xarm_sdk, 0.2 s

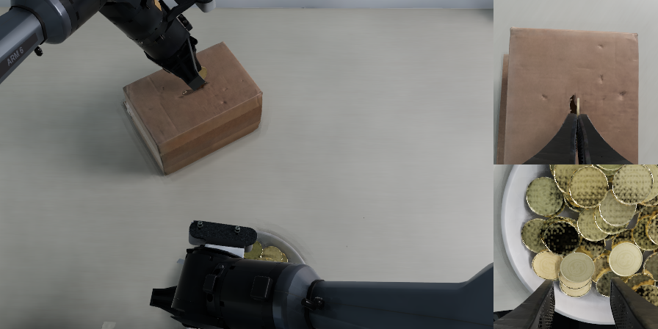R 93 26 69, 7 0 -100, -9 -100 0, 41. L 434 91 163, 22 -34 -92, -83 -56 1, 0. Camera 4 -8 663, 47 2 -88, 3 -100 0
right.set_servo_cartesian([93.2, 26.4, 68.6, -179.7, -3.9, -5.0])
right.set_gripper_position(345)
left.set_servo_cartesian([433.7, 90.7, 163.5, 179.5, -23.7, -55.5])
left.set_gripper_position(2)

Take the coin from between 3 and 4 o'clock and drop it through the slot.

right.set_servo_cartesian([94.3, 27.2, 58.0, -179.7, -4.8, -4.6])
left.set_servo_cartesian([433.8, 93.0, 154.6, 178.5, -24.2, -55.0])
left.set_gripper_position(0)
